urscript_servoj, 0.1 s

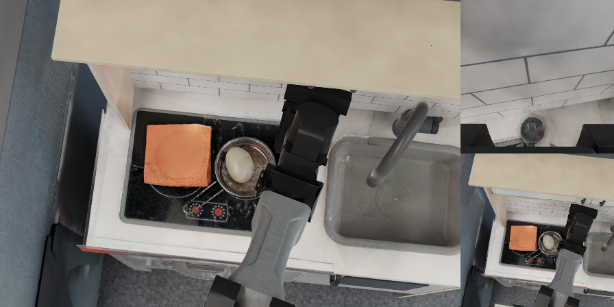R joints -15 112 69 1 -4 -3, 476 -119 46, 73 -13 -67, -17 -99 0, 31. Camera 161 -30 1217, 22 2 -98, 10 -99 0
servoj([-0.2631, 1.9603, 1.2015, 0.0227, -0.0682, -0.0587])
rq_move(149)

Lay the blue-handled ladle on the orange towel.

servoj([-0.2595, 2.0020, 1.1712, 0.0393, -0.0719, -0.0623])
rq_move(148)
